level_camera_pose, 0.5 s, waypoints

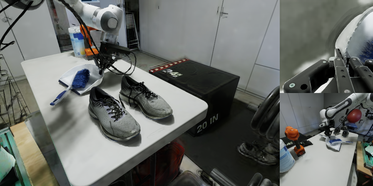R -227 390 856, -31 92 -21, -70 -38 -60, 8. Camera 436, -1 53 85, 100 3 0
R443598464469592479430462440008

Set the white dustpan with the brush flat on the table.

R446600462471592475431461439000
